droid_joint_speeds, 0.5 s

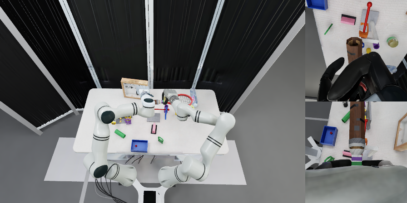R joints 74 -48 49 -109 51 54 -84, 468 -85 317, -10 58 -81, 99 13 -3, 19, tips -15 99 106, -32 117 133, -29 87 77, -41 86 60, -60 81 54. L joints -127 -59 -14 -79 -86 70 93, 461 31 353, -2 -32 -95, 99 11 -6, 46, tips 19 90 118, 42 127 140, 36 84 80, 49 85 63, 64 81 53. Camera -173 -37 1255, 56 2 -83, 3 -100 -1

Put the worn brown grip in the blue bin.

[0.00, 0.00, 0.00, 0.00, 0.00, 0.00, 0.00, 1.00, 0.000, 0.000, 0.000, 0.000, 0.000, 0.000, 0.000, 0.000, 0.000, 0.000, 0.000, 0.000, 0.000, 0.000, 0.000, 0.01, -0.03, 0.02, -0.08, 0.06, -0.03, -0.14, 0.49, 0.000, 0.000, 0.000, 0.000, 0.000, 0.000, 0.000, 0.000, 0.000, 0.000, 0.000, 0.000, 0.000, 0.000, 0.000]
